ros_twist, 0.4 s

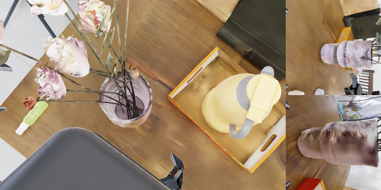R 151 -26 110, 50 78 -38, 84 -54 0, 107. L 78 398 123, 52 -77 -36, -83 -56 0, 107. Camera 162 6 902, 15 11 -98, 59 -81 0

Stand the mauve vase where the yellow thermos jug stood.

right_twist: {linear: {x: 0.001, y: 0.000, z: 0.000}, angular: {x: 0.00, y: 0.00, z: 0.00}}
right_gripper: {position: 0.106}
left_twist: {linear: {x: 0.001, y: -0.001, z: 0.000}, angular: {x: 0.00, y: 0.00, z: 0.00}}
left_gripper: {position: 0.106}
